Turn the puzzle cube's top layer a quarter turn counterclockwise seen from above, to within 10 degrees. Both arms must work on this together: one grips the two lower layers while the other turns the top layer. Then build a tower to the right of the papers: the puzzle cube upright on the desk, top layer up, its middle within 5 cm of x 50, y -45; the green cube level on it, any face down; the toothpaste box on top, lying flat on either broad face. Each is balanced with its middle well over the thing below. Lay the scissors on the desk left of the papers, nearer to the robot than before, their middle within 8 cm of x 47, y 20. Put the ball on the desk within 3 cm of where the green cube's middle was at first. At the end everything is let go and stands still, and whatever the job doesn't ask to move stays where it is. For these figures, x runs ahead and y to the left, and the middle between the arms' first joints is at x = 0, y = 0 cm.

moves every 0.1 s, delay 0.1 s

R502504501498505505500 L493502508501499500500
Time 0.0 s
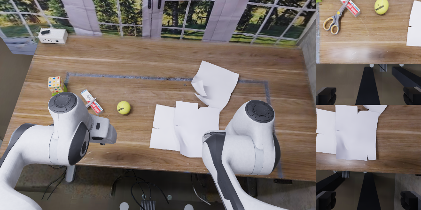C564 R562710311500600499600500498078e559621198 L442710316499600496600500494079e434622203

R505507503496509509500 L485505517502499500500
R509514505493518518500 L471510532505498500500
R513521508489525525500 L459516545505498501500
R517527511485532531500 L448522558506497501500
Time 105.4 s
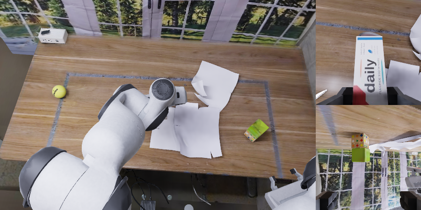C564 R621745297468500595405499468076e601633261 L508734367501594533600497506034e462625264

L586497497501517504500
L586500501502517505500
L586502503502517505500
L588503503502517505500
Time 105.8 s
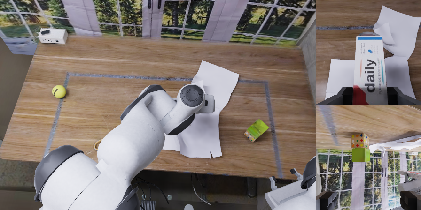C564 R621745297468500595405499468076e601633261 L534731360508594532599496488034e468627264

L591503502502518504500
L593503501502518504500
L594503501501517503500
L595503501501517503500
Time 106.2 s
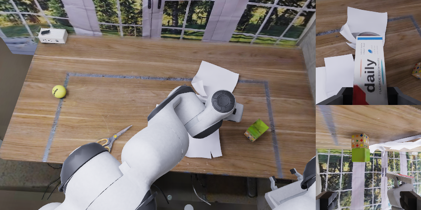C564 R621745297468500595405499468076e601633261 L560730354513594532595498469034e477633266

L596503501501517502500
L596506502501517502500
L596509502501517502500
L587520504500515502500
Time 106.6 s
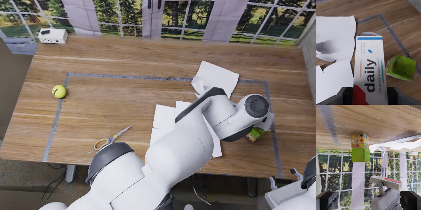C564 R621745297468500595405499468076e601633261 L587729348518594529587499451034e488643268

L579529506500513501500
L557537510500508501500
L540540514501505500500
L522534516
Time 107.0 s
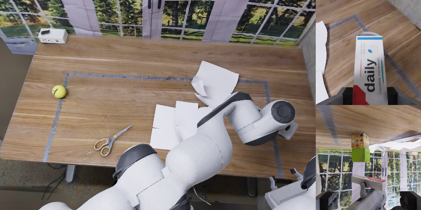C564 R621745297468500595405499468076e601633261 L608735344521594526579499439034e498658271

L511526516
L506514515
L503506514
L502502513
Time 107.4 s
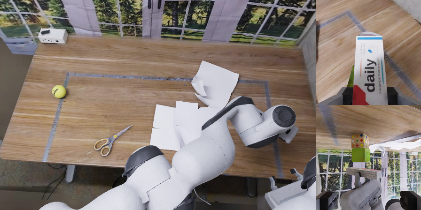C564 R621745297468500595405499468076e601633261 L612743345521594526578500437034e502666273

L501501513
L500502513
L500503512
L500504512
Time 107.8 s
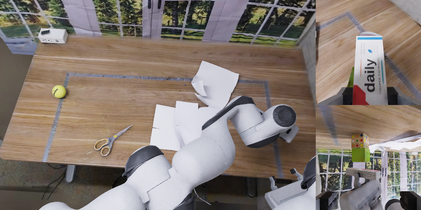C564 R621745297468500595405499468076e601633261 L613742345522594526578500437034e502667273

L500504509
L500502506
L501501501
L501499498
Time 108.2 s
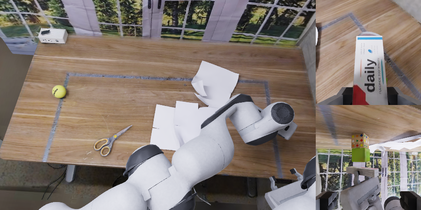C564 R621745297468500595405499468076e601633261 L612744348521594527579500438034e502669274

L501498497
L500498498
L499499499
L498499500
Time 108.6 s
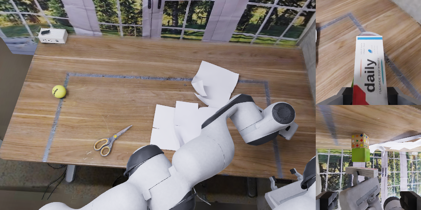C564 R621745297468500595405499468076e601633261 L613743348522594527579500438034e502670275

L498499500
L498499500
L498499500
L498499500
L498505500
L497510499
L497514499
L498517500
L499516500
L500514501
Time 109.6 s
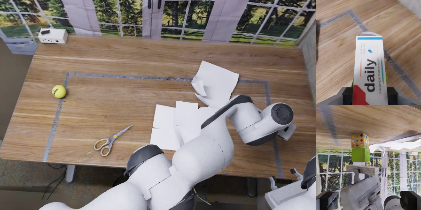C564 R621745297468500595405499468076e601633261 L612746348520594526579500438034e502670275

L501511501
L502509502
L502507502
L502505502
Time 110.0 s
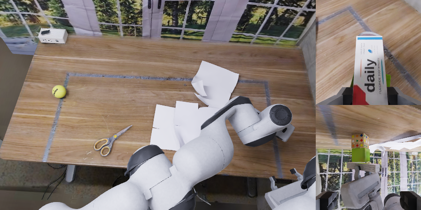C564 R621745297468500595405499468076e601633261 L612748347520595526579500438034e503671275

L502504502
L502504502
L502504502
L502504501
L502504501501500499533
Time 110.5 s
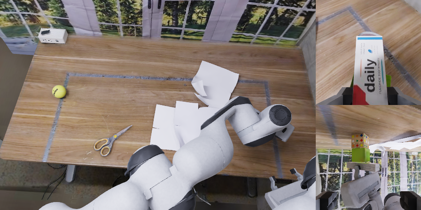C564 R621745297468500595405499468076e601633261 L612749348520594526579500438034e503672275

L501503501501500500533
L500501500500500500524
hold
hold
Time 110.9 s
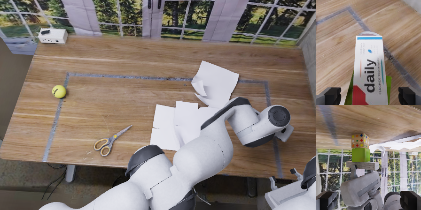C564 R621745297468500595405499468076e601633261 L612750348521594526578500438067e503672275

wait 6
L500492500
L500484500
L497471496
L494460492
L489457487
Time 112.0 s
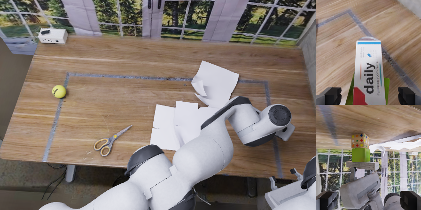C564 R621745297468500595405499468076e601633261 L613747348523594527578499438067e502671275

L485460483
L483469482499500503500
L483478482499500503500
L486488485499499503500
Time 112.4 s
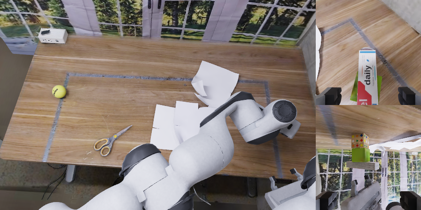C564 R621745297468500595405499468076e601633261 L612735347524593527578498438067e500663273

L489494488499499503500
L491498491
L493499493
L494498493
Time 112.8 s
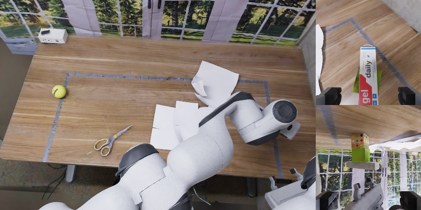C564 R621745297468500595405499468076e601633261 L610734345523594526578499438067e499660272

L495497494
L495496494
L496496496
L496497498
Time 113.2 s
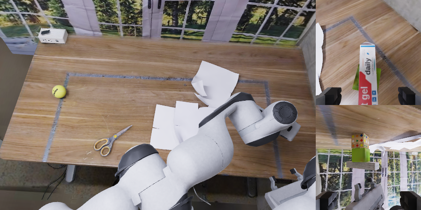C564 R621745297468500595405499468076e601633261 L609734344522594526578499437067e498659272

L497499500
L499501501
L500502501
L501502501
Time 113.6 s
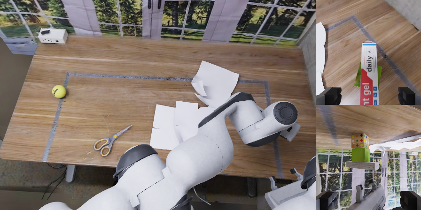C564 R621745297468500595405499468076e601633261 L608733343521594526579500438067e498657271

L502501501
L502501501
L502501501
L502501501
L502501501
L502501501
L502501501
L502501501
L502501501
L502501501
L502501502
L502501502
L502501502
L502500501
L502500501
hold
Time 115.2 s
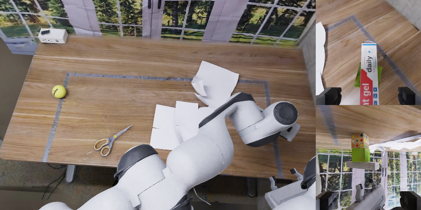C564 R621745297468500595405499468076e601633261 L608733343521594527579500438067e498658271

done
